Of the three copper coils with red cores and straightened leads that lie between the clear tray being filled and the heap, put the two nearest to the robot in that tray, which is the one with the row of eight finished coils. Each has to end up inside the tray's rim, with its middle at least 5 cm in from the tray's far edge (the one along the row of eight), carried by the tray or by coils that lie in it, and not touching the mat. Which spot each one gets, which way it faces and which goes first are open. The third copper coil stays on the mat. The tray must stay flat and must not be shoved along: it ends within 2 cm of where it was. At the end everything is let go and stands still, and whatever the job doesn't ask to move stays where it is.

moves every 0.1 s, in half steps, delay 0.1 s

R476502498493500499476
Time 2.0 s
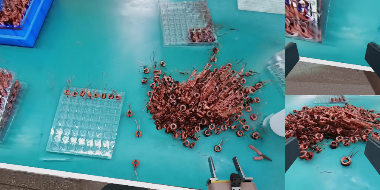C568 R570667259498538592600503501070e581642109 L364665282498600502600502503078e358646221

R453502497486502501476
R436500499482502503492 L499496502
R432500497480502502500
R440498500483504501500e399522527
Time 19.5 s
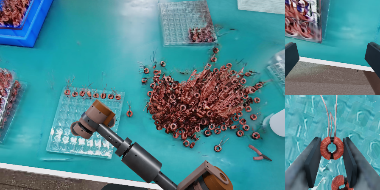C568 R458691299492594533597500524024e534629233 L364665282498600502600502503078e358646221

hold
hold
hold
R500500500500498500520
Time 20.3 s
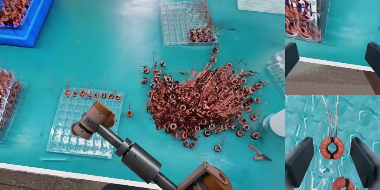C568 R457691299492594533597500525044e534629233 L364665282498600502600502503078e358646221

hold
R501478498
R501454498
R502434491500500500516
R504422483502500501516
R504428480
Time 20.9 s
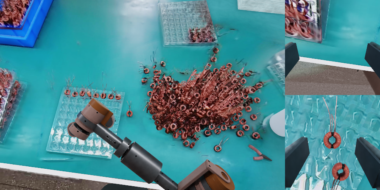C568 R458678296492594533597500525060e535627235 L364665282498600502600502503078e358646221

R505440481
R503466490
R500490497e494502495
Re492504494
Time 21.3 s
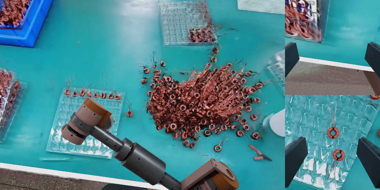C568 R459671295491594534597500525060e536626236 L364665282498600502600502503078e358646221

hold
hold
hold
hold
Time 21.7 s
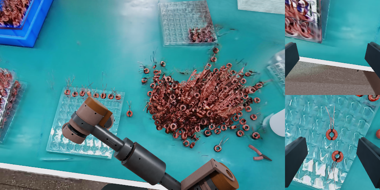C568 R459671295491594534597500524060e536627236 L364665282498600502600502503078e358646221

hold
hold
hold
hold
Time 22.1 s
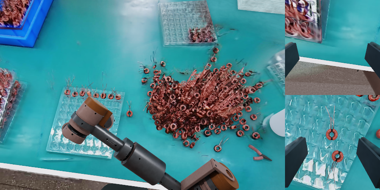C568 R459671295491594534597500524060e536627236 L364665282498600502600502503078e358646221

hold
hold
hold
hold
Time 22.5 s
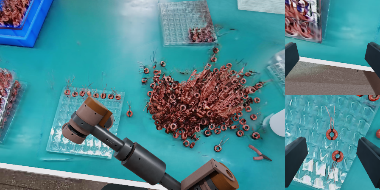C568 R459671295491594534597500525060e536627236 L364665282498600502600502503078e358646221

hold
hold
hold
hold
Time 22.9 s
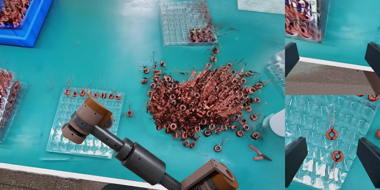C568 R459671295491594534597500525060e536627236 L364665282498600502600502503078e358646221

done
